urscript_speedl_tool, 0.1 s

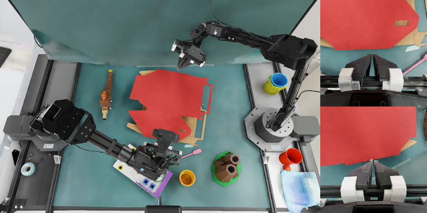R 81 790 563, -45 85 -27, -88 -37 31, 0. L 8 866 225, 13 76 64, 97 4 -25, 0. Camera 906, -1 91 42, 100 1 0

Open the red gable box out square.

speedl(in_tool([-0.019, 0.001, 0.020, 0.04, 0.01, 0.04]), a=5) # right
rq_move(255) # right
speedl(in_tool([-0.010, 0.001, 0.010, 0.08, 0.04, -0.05]), a=5) # left
rq_move(255) # left
